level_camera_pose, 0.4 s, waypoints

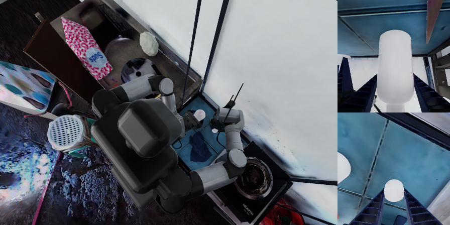R 310 1146 237, 0 100 0, 92 0 -40, 37. L 201 1110 323, 59 65 47, -62 0 78, 68. Camera 1196, 0 95 30, 100 0 0
R578786309500600500592500460037 L550778331559565547438500578068

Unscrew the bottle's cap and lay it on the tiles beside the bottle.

R578791309500600500592500460000 L550778331559565547438500578028
